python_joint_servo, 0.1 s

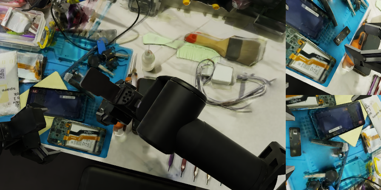R joints -32 -6 68 -98 -19 70 10, 306 165 48, 14 49 -86, 97 -26 1, 77. L joints 52 39 13 -126 -3 22 -43, 200 280 42, 32 -48 -82, -83 -56 0, 107. Camera 163 39 857, 22 5 -97, 24 -97 0
right.servo_j([-0.554, -0.105, 1.183, -1.715, -0.332, 1.228, 0.171])
right.gripper.move(0.077)
left.servo_j([0.902, 0.677, 0.227, -2.199, -0.050, 0.391, -0.746])
left.gripper.move(0.107)

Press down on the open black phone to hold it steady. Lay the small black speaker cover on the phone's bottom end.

right.servo_j([-0.579, -0.083, 1.207, -1.663, -0.328, 1.206, 0.198])
right.gripper.move(0.076)
